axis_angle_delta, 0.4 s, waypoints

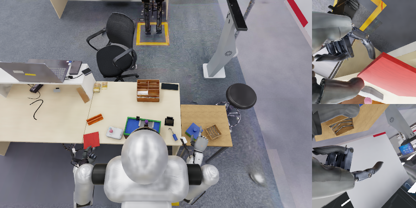R 329 -333 170, 85 -2 -52, 46 -43 78, 97, tips 54 88 122, 46 202 105, 15 109 55, -1 115 59, -24 114 57. L 253 469 5, 92 -40 1, -5 -9 99, 41, tips 43 -116 98, 45 -155 129, 17 -105 64, 1 -110 63, -23 -110 63. Camera -118 -38 1402, 48 0 -88, 1 -100 0

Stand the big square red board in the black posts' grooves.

left position: 1.9 0.4 -0.2; rotation: 0.58 0.70 -0.42 0.4; gripper: 3.7; thumb: 0.0 0.0 0.0; index: 0.0 0.0 0.0
